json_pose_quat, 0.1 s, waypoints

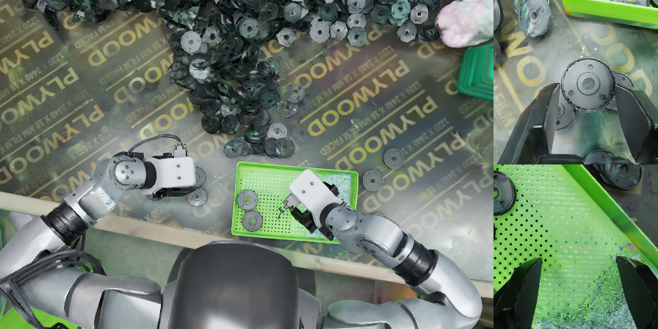R 183 -104 61, 31 36 -88, 75 -66 -1, 55. L 195 121 58, 9 -61 -79, -99 -16 1, 42. Camera 147 18 878, 10 0 -99, 11 -99 2
{"right": {"position": [0.183, -0.104, 0.061], "rotation": [0.106, -0.883, -0.399, -0.222], "gripper": 0.055}, "left": {"position": [0.195, 0.121, 0.058], "rotation": [0.215, 0.722, -0.611, 0.244], "gripper": 0.042}}

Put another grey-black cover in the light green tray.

{"right": {"position": [0.193, -0.118, 0.062], "rotation": [0.093, -0.887, -0.385, -0.237], "gripper": 0.056}, "left": {"position": [0.192, 0.110, 0.059], "rotation": [0.214, 0.715, -0.619, 0.245], "gripper": 0.027}}
